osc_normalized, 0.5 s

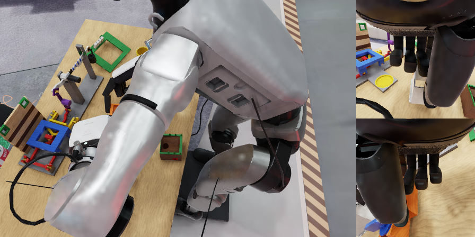R 166 -14 211, -15 77 -62, 97 22 3, 84, tips 10 61 195, -10 203 194, -14 79 131, -32 79 122, -51 87 115. L 144 122 257, -48 -18 -86, -32 95 -2, 64, tips -51 -73 188, -71 -192 183, -50 -79 119, -66 -78 108, -83 -83 96. Camera -54 359 879, 8 -48 -87, -99 -17 0

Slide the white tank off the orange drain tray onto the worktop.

[0.000, 0.000, 0.000, 0.000, 0.000, 0.000, 0.29, 0.000, 0.000, 0.000, 0.000, 0.000, 0.000, 0.000, 0.000, 0.000, 0.000, 0.000, 0.000, 0.000, 0.000, 0.000, -0.058, 0.074, -0.061, -0.010, 0.029, 0.563, 0.69, 0.000, 0.000, 0.000, 0.000, 0.000, 0.000, 0.000, 0.000, 0.000, 0.000, 0.000, 0.000, 0.000, 0.000, 0.000]
